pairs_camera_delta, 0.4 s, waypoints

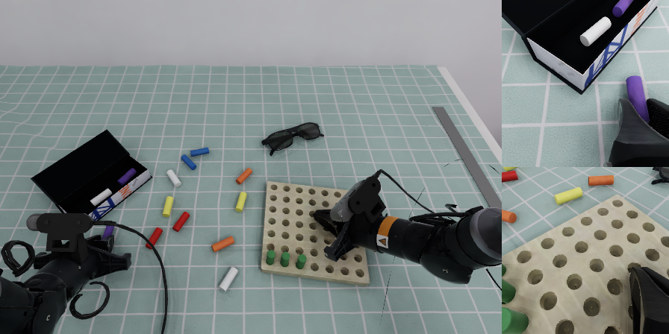R 131 93 608, -62 -10 78, 69 -55 47, 0. L -264 134 583, 0 -18 98, 100 1 0, 16. Camera 554, 2 -63 -78

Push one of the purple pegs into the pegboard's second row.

R: position x=+2 y=+4 z=+2 rotation rx=-1.8 ry=+1.2 rz=-0.9 | L: position x=+2 y=-4 z=+1 rotation rx=+0.4 ry=+0.4 rz=+0.3 grip=-16
